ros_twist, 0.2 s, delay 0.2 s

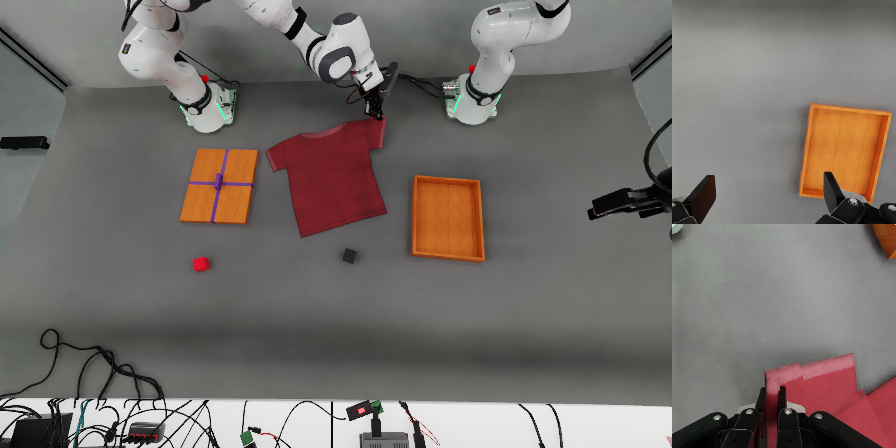R 70 160 85, 15 36 -92, 92 -38 0, 12. L 599 545 413, -6 2 -100, 1 -100 -2, 89. Camera 800 30 941, -34 -4 -94, 0 100 -4

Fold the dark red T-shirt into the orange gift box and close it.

right_twist: {linear: {x: 0.000, y: 0.000, z: 0.000}, angular: {x: 0.00, y: 0.00, z: 0.00}}
right_gripper: {position: 0.036}
left_twist: {linear: {x: -0.049, y: -0.051, z: -0.040}, angular: {x: 0.00, y: 0.00, z: 0.03}}
left_gripper: {position: 0.049}
